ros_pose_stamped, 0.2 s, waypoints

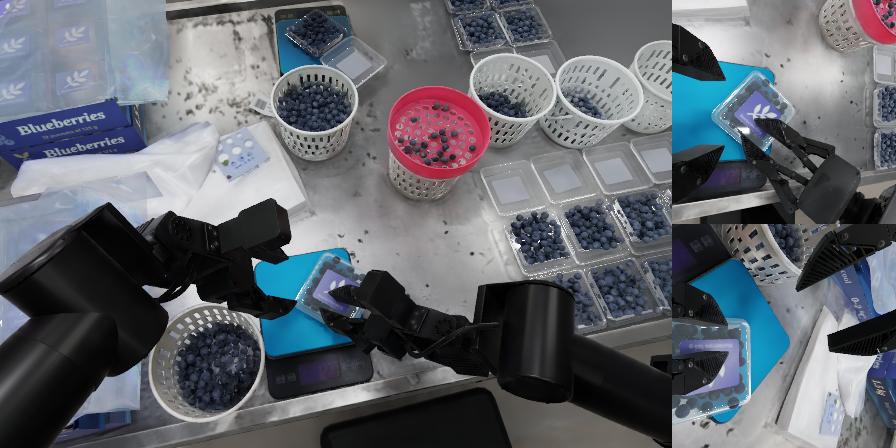R 308 207 100, 49 55 -67, 75 -66 0, 26. L 340 277 180, 1 -49 -87, -100 -1 -1, 67. Camera 135 249 826, 40 -10 -91, -21 -98 1
right_pose: {position: {x: 0.3082, y: 0.2072, z: 0.0998}, orientation: {x: -0.834, y: -0.376, z: -0.369, w: 0.164}}
right_gripper: {position: 0.0261}
left_pose: {position: {x: 0.3400, y: 0.2771, z: 0.1796}, orientation: {x: 0.687, y: -0.680, z: 0.184, w: 0.177}}
left_gripper: {position: 0.0669}

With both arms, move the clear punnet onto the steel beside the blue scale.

right_pose: {position: {x: 0.3226, y: 0.1880, z: 0.1156}, orientation: {x: -0.813, y: -0.445, z: -0.336, w: 0.169}}
right_gripper: {position: 0.0659}
left_pose: {position: {x: 0.3372, y: 0.2732, z: 0.1480}, orientation: {x: 0.700, y: -0.668, z: 0.181, w: 0.173}}
left_gripper: {position: 0.0678}
